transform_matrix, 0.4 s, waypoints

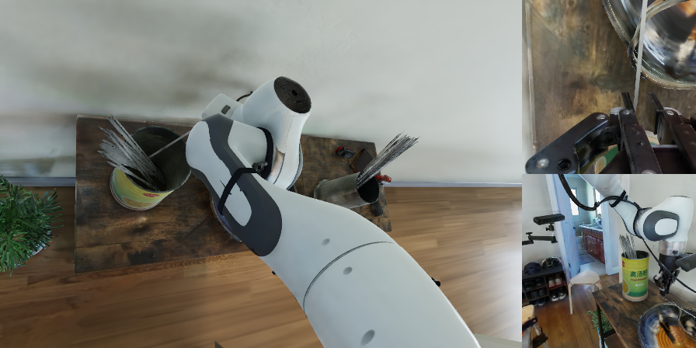R 641 -75 87, -3 2 -100, -100 -9 3, 19. Camera 447 197 769, 20 -51 -84, -12 -86 49
matrix: 0.089 -0.996 -0.027 0.641 -0.996 -0.090 0.018 -0.075 -0.020 0.025 -0.999 0.087; gripper: 0.019

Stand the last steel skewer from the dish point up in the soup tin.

matrix: 0.076 -0.996 -0.046 0.641 -0.997 -0.076 0.002 -0.079 -0.005 0.045 -0.999 0.075
